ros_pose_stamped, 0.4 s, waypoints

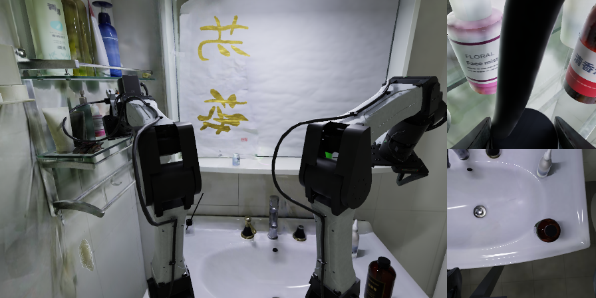R 192 -328 416, 45 -2 -89, -6 -100 -1, 98. L 320 415 507, 62 69 -38, 74 -67 -1, 46. Camera -402 19 665, 96 7 -28, 7 -100 -1
right_pose: {position: {x: 0.1923, y: -0.3276, z: 0.4161}, orientation: {x: 0.973, y: -0.031, z: 0.231, w: 0.003}}
right_gripper: {position: 0.0982}
left_pose: {position: {x: 0.3196, y: 0.4146, z: 0.5072}, orientation: {x: -0.760, y: -0.335, z: -0.508, w: 0.228}}
left_gripper: {position: 0.0458}

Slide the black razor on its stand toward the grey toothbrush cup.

right_pose: {position: {x: 0.1931, y: -0.3262, z: 0.4180}, orientation: {x: 0.971, y: -0.028, z: 0.237, w: 0.001}}
left_pose: {position: {x: 0.2721, y: 0.4183, z: 0.5197}, orientation: {x: -0.696, y: -0.453, z: -0.466, w: 0.304}}
left_gripper: {position: 0.0007}
